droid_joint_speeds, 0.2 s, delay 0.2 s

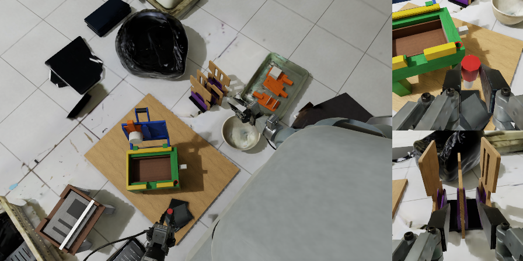R joints -97 45 7 83 41 39 18, 326 -413 150, 95 -10 -31, -10 -99 -1, 33. L joints 114 -43 -27 -123 -8 3 29, 202 96 258, 38 -72 -58, -88 -47 0, 19. Camera 123 51 1200, 21 -23 -95, -75 -67 0

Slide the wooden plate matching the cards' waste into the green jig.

[0.08, 0.19, 0.18, -0.12, -0.11, -0.09, -0.18, 0.66, 0.00, 0.00, 0.00, 0.00, 0.00, 0.00, 0.00, 1.00]
